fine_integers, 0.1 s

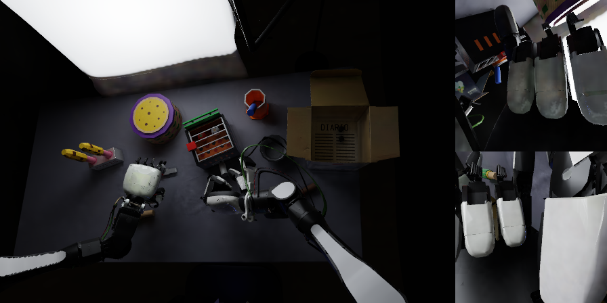R 421 -72 65, 38 18 -91, 40 -92 -1, 23, tips 40 96 67, 43 47 72, 22 73 5, 37 71 -9, 48 71 -25. L 415 125 63, 12 -54 -83, 97 -12 21, 42, tips 44 -105 72, 44 -36 75, 22 -72 11, 34 -72 -3, 47 -70 -18. Camera 312 -245 867, 22 19 -96, 0 -98 -20
42075,-7237,6464,-29132,-6033,-6317,2296,4013,9577,6713,4285,4731,7182,2212,7345,472,3673,7132,-906,4825,7056,-2540,41474,12541,6295,19984,16668,-3632,4163,4368,-10459,7167,4372,-3640,7475,2196,-7231,1090,3440,-7169,-331,4708,-7019,-1809

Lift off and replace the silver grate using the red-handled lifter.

42163,-7240,6761,-29124,-6027,-6447,2972,4014,9562,6709,4283,4781,7166,2212,7345,472,3669,7131,-910,4825,7056,-2540,42360,14798,6425,18714,17171,-4743,2928,4409,-9959,7064,4399,-3982,7380,2195,-7231,1089,3439,-7168,-332,4704,-7019,-1813
